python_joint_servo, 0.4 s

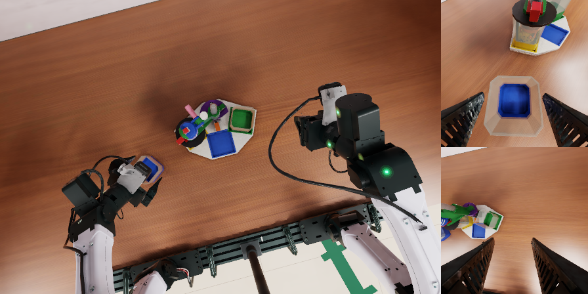R joints 5 71 62 -50 -6 10, 303 -205 201, 51 13 -85, -1 -99 -16, 59. L joints 19 87 38 -24 41 66, 289 228 58, 42 -57 -71, -81 -59 -1, 93. Camera 263 22 888, 4 -1 -100, -26 -97 0
right.servo_j([0.085, 1.234, 1.081, -0.881, -0.098, 0.172])
right.gripper.move(0.059)
left.servo_j([0.324, 1.523, 0.657, -0.423, 0.721, 1.159])
left.gripper.move(0.093)

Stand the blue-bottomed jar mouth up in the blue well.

right.gripper.move(0.060)
left.servo_j([0.326, 1.536, 0.662, -0.427, 0.723, 1.158])
left.gripper.move(0.094)
